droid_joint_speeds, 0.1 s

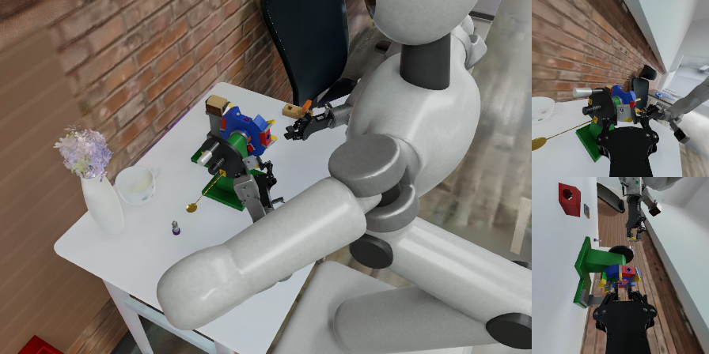R joints 43 67 -109 -90 -51 2 -68, 320 -164 128, 49 87 11, -22 0 98, 20. L joints -66 51 139 -111 -55 -67 24, 319 50 190, 65 -75 14, -74 -57 36, 32. Camera -76 710 983, 32 -60 -73, -88 -47 0

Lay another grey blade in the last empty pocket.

[0.00, 0.00, 0.00, 0.00, 0.00, 0.00, 0.00, 0.71, 0.20, 0.20, -0.23, -0.10, -1.58, 0.16, -1.32, 1.00]
